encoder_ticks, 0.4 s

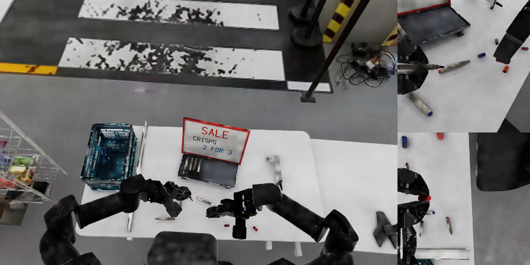R joints -50 -59 78 -104 44 -38 29, 309 -96 125, -2 58 -81, 5 81 58, 10. L joints -52 45 -86 -98 -21 1 -34, 407 15 89, 18 -57 -81, -61 58 -54, 10. Camera 35 -28 1380, 48 0 -88, 2 -100 2
1484,1378,2933,867,2554,1610,2383,10,1454,2554,1065,934,1810,2063,1664,10

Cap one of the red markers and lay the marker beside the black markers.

1458,1538,2907,1169,2575,1402,2208,0,1516,2530,1093,1052,1738,1860,1877,0
